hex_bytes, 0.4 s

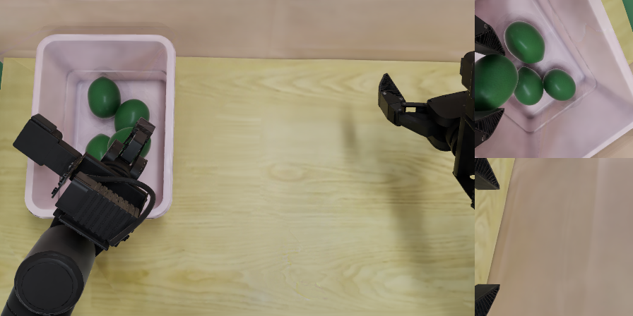R 266 781 311, -15 60 78, 98 -1 20, 108. L -167 875 216, -2 85 52, 61 -40 68, 69. Camera 971, 0 98 22, 100 0 0

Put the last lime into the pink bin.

8008008008008008000007767709418AF7377FBA8F
